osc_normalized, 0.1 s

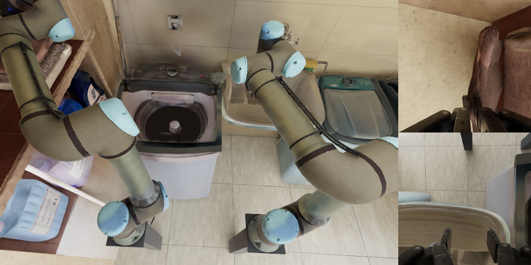R 529 -249 330, 0 -9 -100, 0 100 -9, 51. L 555 732 603, 4 86 -50, -2 -50 -87, 9. Camera -138 5 1059, 53 0 -85, 4 -100 2

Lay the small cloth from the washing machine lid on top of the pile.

[0.000, 0.000, 0.000, 0.000, 0.000, 0.000, -0.14, -0.013, -0.030, -0.005, -0.013, 0.003, 0.001, 1.00]
